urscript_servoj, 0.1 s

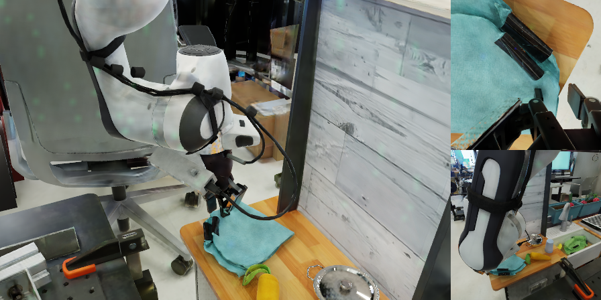R joints 30 64 1 -95 -10 165 17, 549 342 20, 10 3 -99, -39 92 -1, 30. Camera 273 -305 590, 35 78 -52, 91 -41 0
servoj([0.5256, 1.1090, 0.0171, -1.6638, -0.1712, 2.8826, 0.2933])
rq_move(165)

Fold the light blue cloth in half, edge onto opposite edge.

servoj([0.5168, 1.1276, 0.0241, -1.6413, -0.1737, 2.8816, 0.2801])
rq_move(174)
